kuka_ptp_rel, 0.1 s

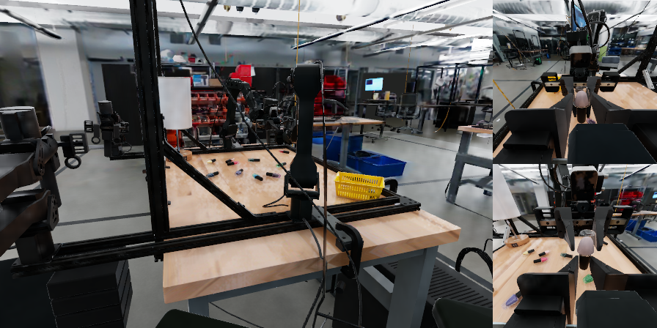R joints -24 99 39 48 -24 -4, 132 -16 155, 2 98 -21, 100 -2 -1, 16. L joints 26 101 47 46 25 4, 133 -10 184, -2 -99 -13, -100 2 1, 26. Camera -321 -1032 351, 27 92 -27, 96 -28 0

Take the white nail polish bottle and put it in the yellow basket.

R: GRIP(0.0)
L: PTP_REL {A1 -0.01, A2 0.00, A3 -0.02, A4 0.07, A5 -0.01, A6 0.00}
L: GRIP(45.9)
